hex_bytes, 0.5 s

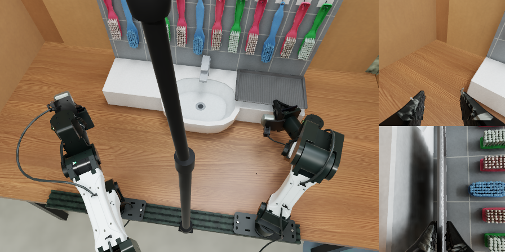R 316 836 593, -35 9 93, 2 -99 10, 7. L -371 696 478, -44 26 86, 89 0 45, 40. Camera 981, 0 86 51, 100 0 0

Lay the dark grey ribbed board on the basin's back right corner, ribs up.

7DC7F08407F78017F9FFF80080080080080080095C
